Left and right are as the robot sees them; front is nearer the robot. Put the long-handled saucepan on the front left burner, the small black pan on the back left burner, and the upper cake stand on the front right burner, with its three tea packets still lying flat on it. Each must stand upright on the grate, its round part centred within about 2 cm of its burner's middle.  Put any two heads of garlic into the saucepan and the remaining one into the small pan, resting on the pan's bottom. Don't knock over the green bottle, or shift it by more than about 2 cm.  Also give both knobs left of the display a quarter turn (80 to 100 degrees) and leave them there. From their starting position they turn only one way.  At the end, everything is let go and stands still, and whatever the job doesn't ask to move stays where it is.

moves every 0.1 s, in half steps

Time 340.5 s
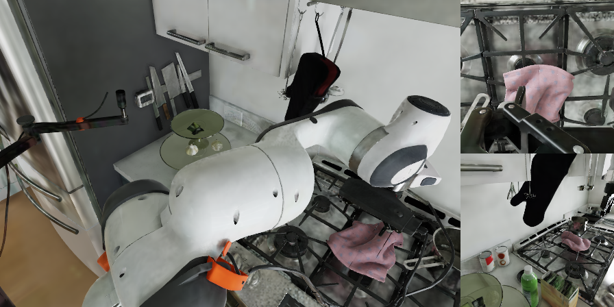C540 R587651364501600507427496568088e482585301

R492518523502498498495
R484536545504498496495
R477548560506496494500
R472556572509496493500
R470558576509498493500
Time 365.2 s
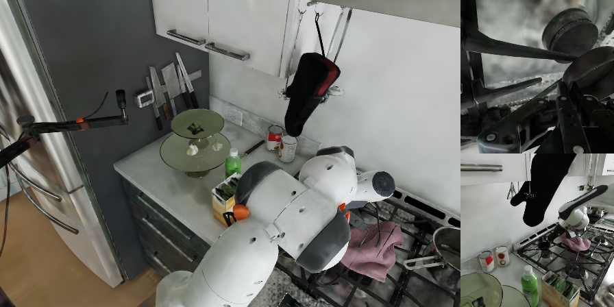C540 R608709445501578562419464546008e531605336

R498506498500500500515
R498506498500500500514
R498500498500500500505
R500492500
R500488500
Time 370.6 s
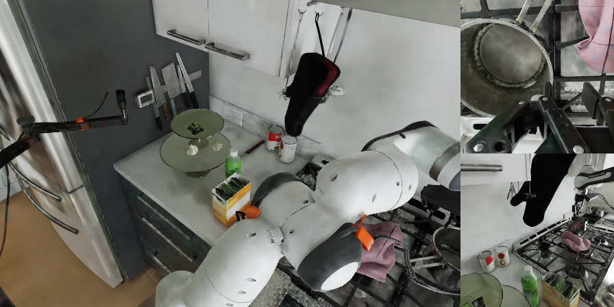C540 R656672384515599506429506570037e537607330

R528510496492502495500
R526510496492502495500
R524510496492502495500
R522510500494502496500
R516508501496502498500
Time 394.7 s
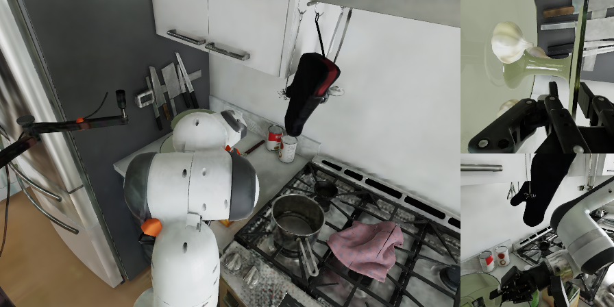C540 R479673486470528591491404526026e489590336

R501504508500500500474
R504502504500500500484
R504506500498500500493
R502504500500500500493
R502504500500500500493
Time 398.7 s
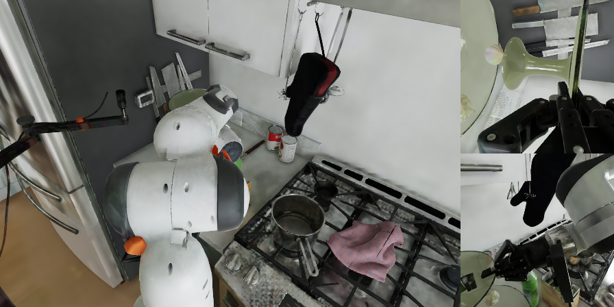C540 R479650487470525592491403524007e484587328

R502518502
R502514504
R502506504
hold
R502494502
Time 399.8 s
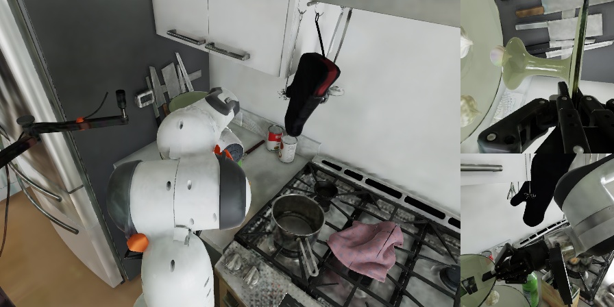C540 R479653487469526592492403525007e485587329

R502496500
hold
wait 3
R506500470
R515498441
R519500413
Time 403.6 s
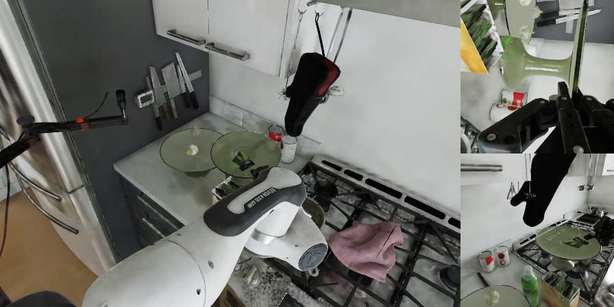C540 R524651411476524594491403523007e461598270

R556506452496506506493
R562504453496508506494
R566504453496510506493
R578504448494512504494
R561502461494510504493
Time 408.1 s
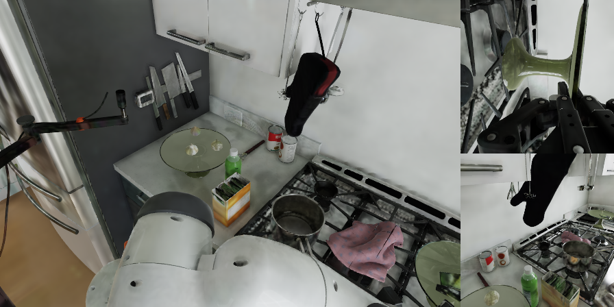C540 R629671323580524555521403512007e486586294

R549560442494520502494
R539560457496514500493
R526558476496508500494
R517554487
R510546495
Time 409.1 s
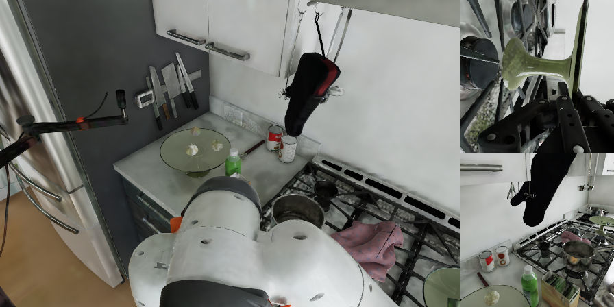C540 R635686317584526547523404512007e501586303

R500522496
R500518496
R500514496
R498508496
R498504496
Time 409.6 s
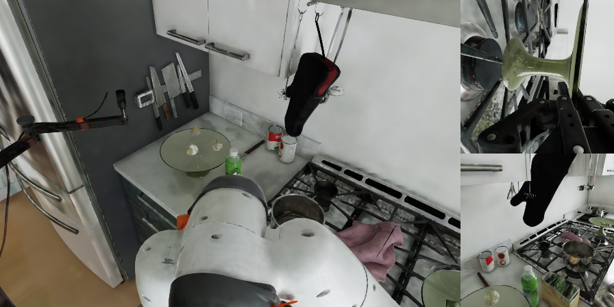C540 R635689317584527547523404513007e503587305

R498502494
R498502496
R498504496
R498504500
R496504504
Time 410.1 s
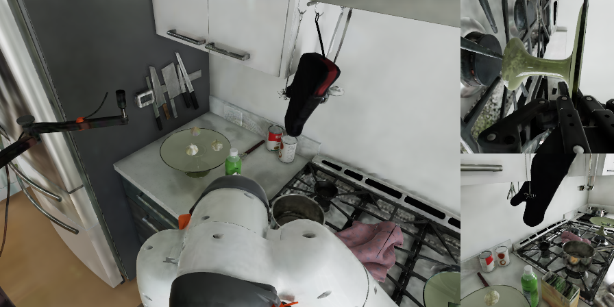C540 R636689316584526547522403513007e503587305

R496504506
R498502506
R498500504
hold
hold
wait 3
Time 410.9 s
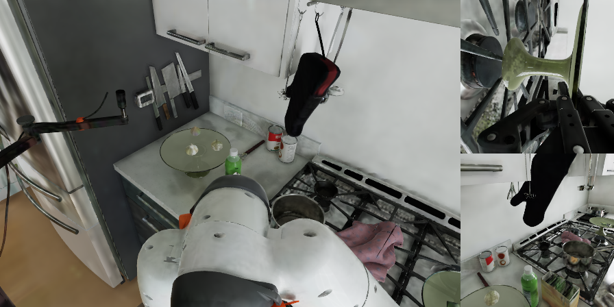C540 R636689316584526547523403513007e503587305

R498500500500500500535
R498500500500500500536
R496502500500500500533
R492514497498500504524
R492520497496500506514
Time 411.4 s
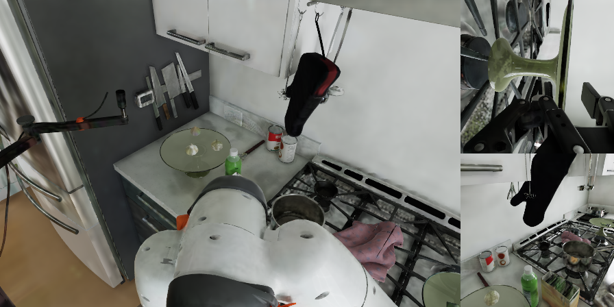C540 R636686317585523548520403511040e502586304

R492526497496500506505
R492528497495500508500
R492526497495500508500
R494522498496500506500
R498516500
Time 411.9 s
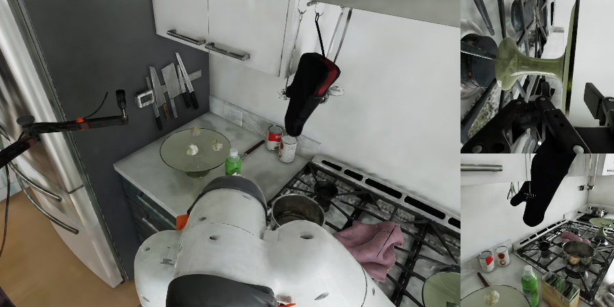C540 R635688316585525547522403512042e502586304

R500510502
R502506504
R502502504
R502500504
R502498504
R502498504
R502498502
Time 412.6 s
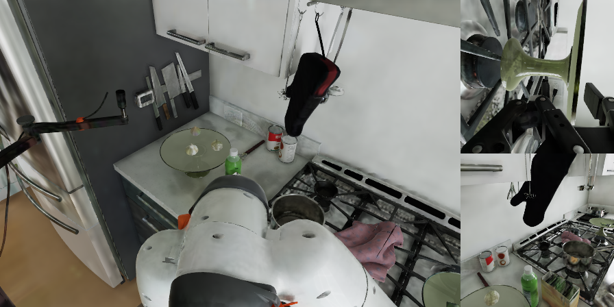C540 R635689316584526547522403513042e503587305

hold
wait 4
R475492486
R450484472
R427472460502498500500
R433468465506500498500
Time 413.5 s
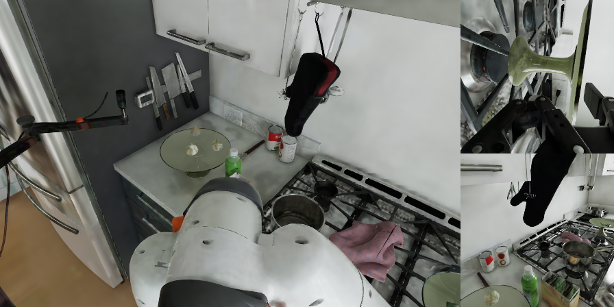C540 R631689313583529548524404517042e499586302

R433446485504486496500
R435432509502470498500
R442422528498458500500
R451418534496452502500
R459420543496452502500
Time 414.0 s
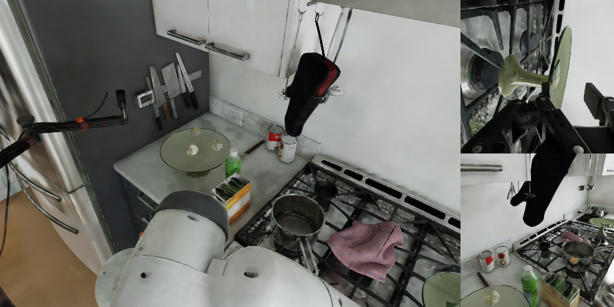C540 R622679316570533564519406528042e487586294

R462422549496450502500
R459432561496450500500
R455440569494450500500
R464458555496464502500
R461466563496468500500
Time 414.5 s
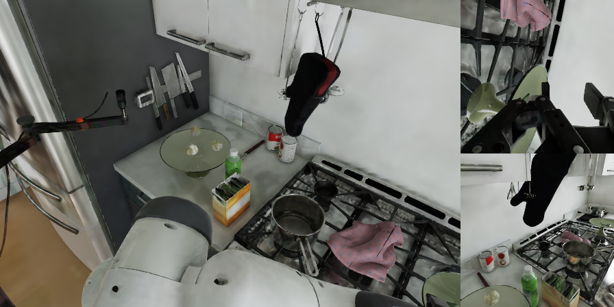C540 R617669325549538578508408539042e482586292

R454470575496468498500
R447470582496466498500
R445472588496468496500
R443474592496472496500
R440476596496472494500
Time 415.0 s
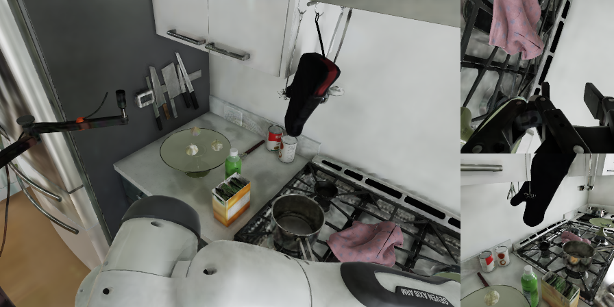C540 R610665340536542583496411546042e480586292

R448484570498480498500
R447488568498482496500
R444492572496482496500
R439492584494478494500
R449494566496482494500
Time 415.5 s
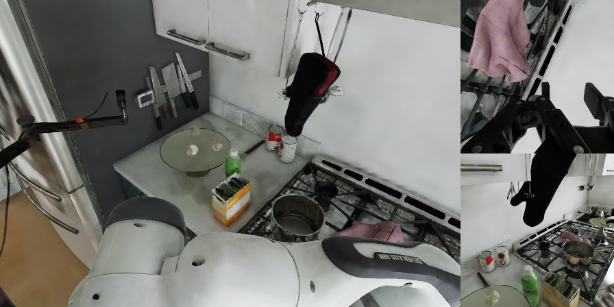C540 R603663353526544586486414549042e477586291

R447494566496482494500
R445496568495482492500
R438494577493478491500
R447496560494482494500
R443498562495482492500
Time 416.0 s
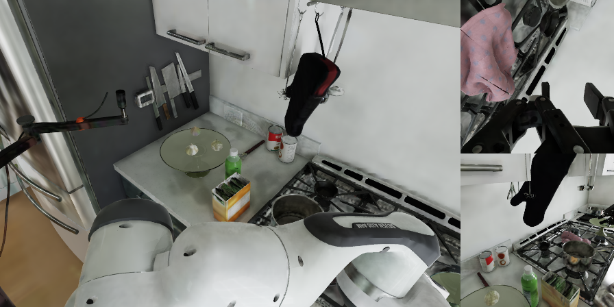C540 R596661366519547586476417551042e475587291

R439498563495482492500
R432498573495478490500
R444500556497482492500
R440500555495482492500
R435502557495482490500
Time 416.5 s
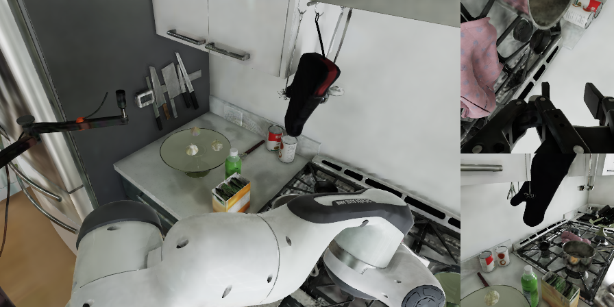C540 R589660378512550586466421551042e474587291

R427502567493478489500
R438502551497484492500
R436504549497482492506
R432504551495482490506
R423504558495478490500
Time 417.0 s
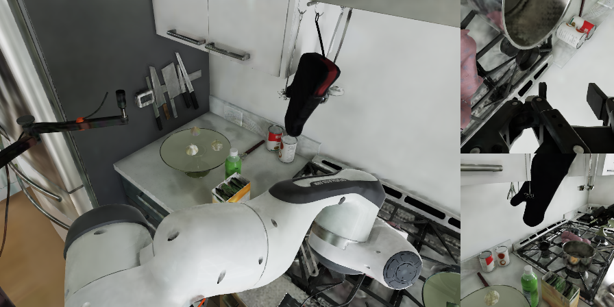C540 R579660389506553585456425550048e472587290

R434504545495484492500
R432506545495484492500
R426508544495482490500
R418508552495480490500
R433508539497484492500
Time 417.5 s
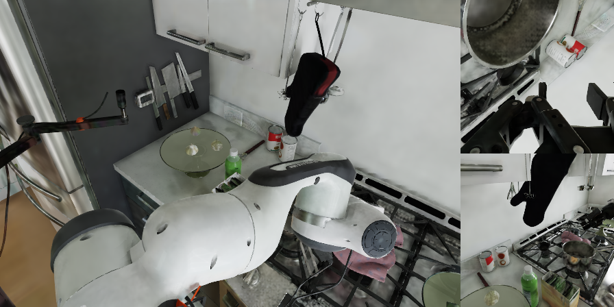C540 R568659400500556583446430547048e471588290

R431508537497484492506
R427510538497482490506
R416510546497480490500
R431510535497484492500
R429510535497484492500
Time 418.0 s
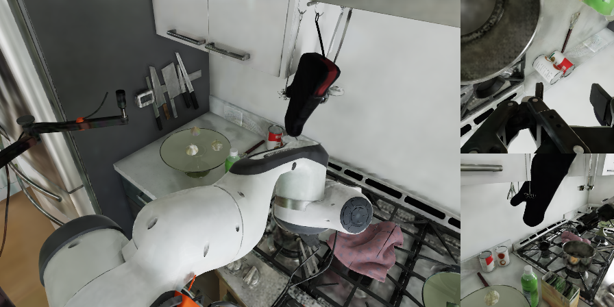C540 R557659409495558581437435543054e470588289

R425510536497484492500
R416510544497480490500
R431510533499486492500
R431510533499484492506
R427512536497484492506
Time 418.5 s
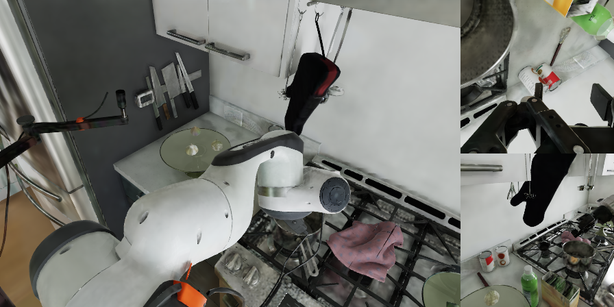C540 R545660418491561579429441537058e469588289

R418512544497482490505
R435510533499486492500
R435510535499486492500
R433510539498484494500
R424510548497482492500
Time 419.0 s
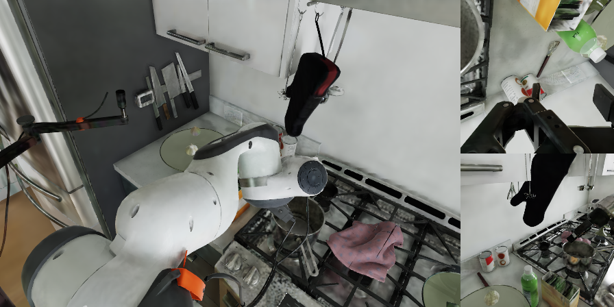C540 R535660424488563576422446532060e469588289

R441508540498486494500
R440508544496484494507
R438510549496484494507
R429512557495482492505
R446514546494486494500
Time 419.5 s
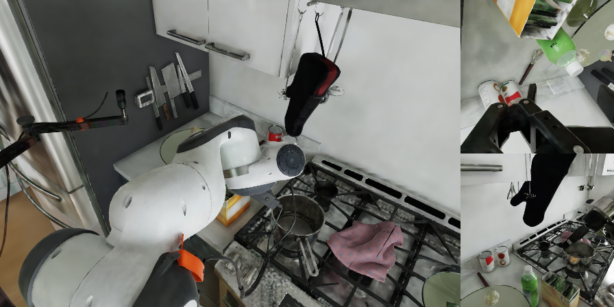C540 R521659434484566574415453523068e469588291

R444516548494484494500
R442518550492484493500
R433518557493482491500
R448516544492486493500
R446518548492488493506
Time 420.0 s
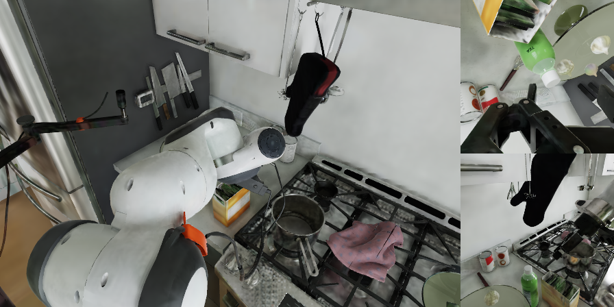C540 R509660442481569570410460515068e471586296

R442520550491488491506
R431522559489486489500
R446520546490490493500
R446524550490490493500
R446528552489490493500
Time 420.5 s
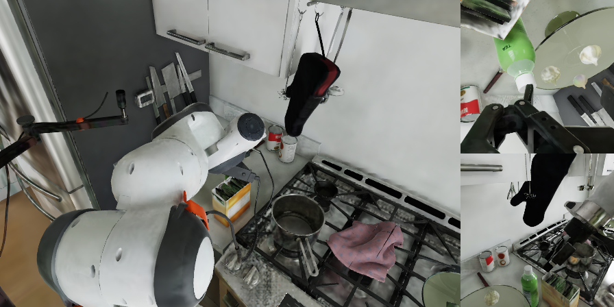C540 R499661451481573566405468508074e472585302

R435530559487488489500
R450526546490492493500
R450530550489492491500
R452534550487492489500
R443538558485492487500
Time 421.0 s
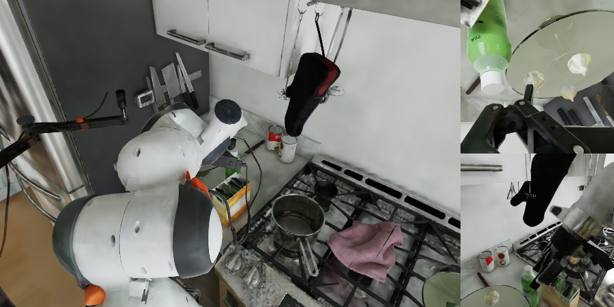C540 R488664459483577561403477502074e474585309

R458534547489494491500
R460538549487494491500
R460540553485496487500
R455542557485496485500
R462538547487496491500
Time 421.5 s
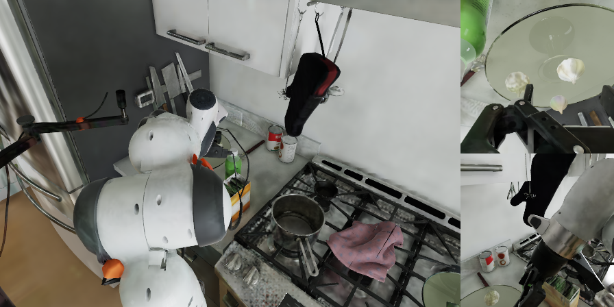C540 R476669469491583555400491497074e478586321

R469536544488498495500
R479532536488498495500
R481530533488500495500
R482530527488500495500
R486528519488500497500
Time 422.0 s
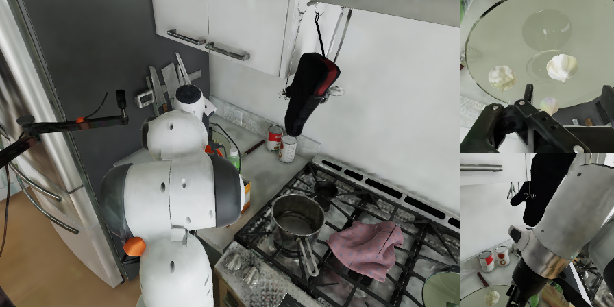C540 R470672476494585553400497494074e483587329

R491526513488502497500
R493524508486502497500
R494524506486502497500
R492522503486502499500
R492524503488502499500
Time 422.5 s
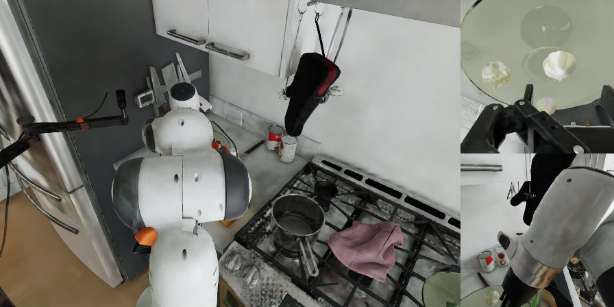C540 R468673479496586551400500493074e486588334

R494522500488502499500
R498522496488502499500
R503520492488504501500
R505518490490504501500
R505516488490504501500
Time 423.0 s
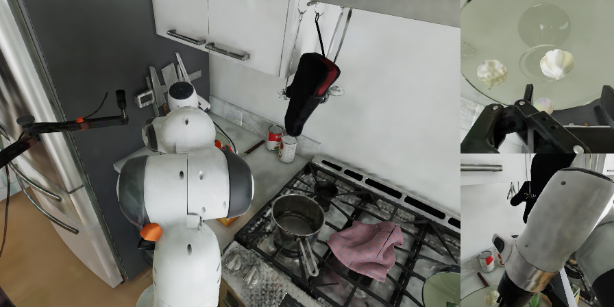C540 R467674480496586550400500492074e487589335

R505516488490504501500
R505514490492504501500
R502508494
R500506498
R500502498
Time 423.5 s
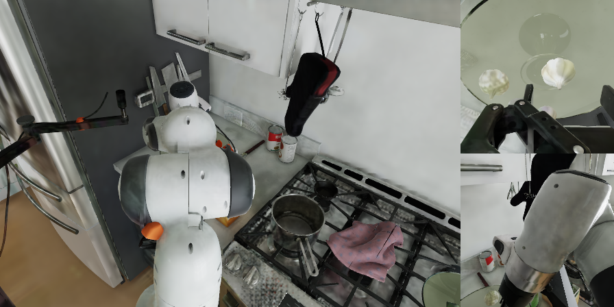C540 R468676479497588547400499494074e487589336

hold
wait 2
R499524516
R498548532
R495554536
R495560542
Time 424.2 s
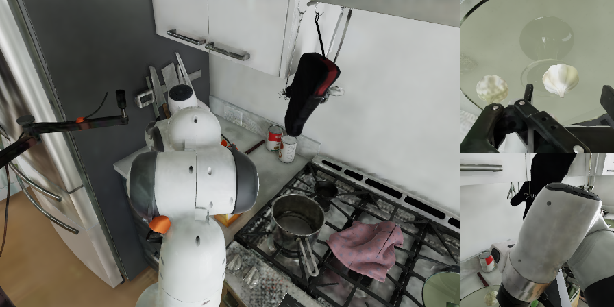C540 R468681481498589546400501494074e490591340

R495556544
R495548542
R493540538
R493532534
R494524528
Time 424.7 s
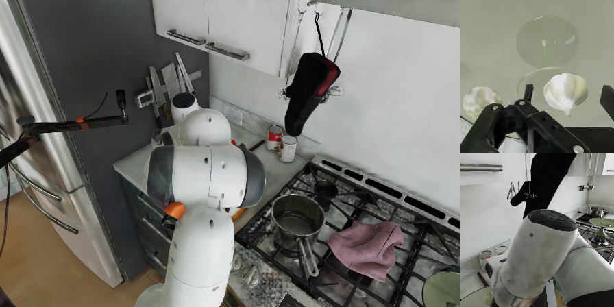C540 R467690485497589545400500494074e494596348

R496518524
R496516522
R497510518
R497510518
R497510518
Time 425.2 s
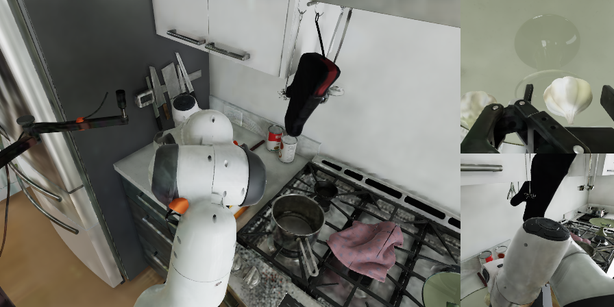C540 R467694487497589545400500494074e495597351

R497512518
R497508516
R497504514
R499500512
R499498510
